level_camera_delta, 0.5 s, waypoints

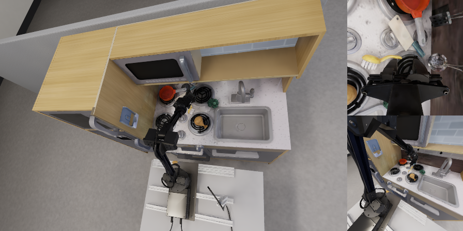R -189 832 434, -12 85 52, 16 -50 85, 28. Camera 922, -29 88 37, 95 31 0

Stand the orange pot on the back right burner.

R458511554519481498501
